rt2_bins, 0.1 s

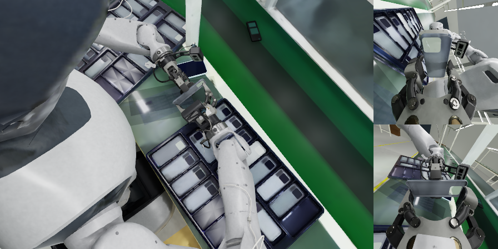R 347 57 192, 1 100 -1, 94 0 34, 111. L 347 66 195, 0 -100 0, -34 0 94, 52. Camera 157 -210 889, 16 25 -96, 83 -56 0

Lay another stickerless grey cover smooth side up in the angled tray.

0 128 128 127 128 128 128 35 129 129 129 127 127 129 171
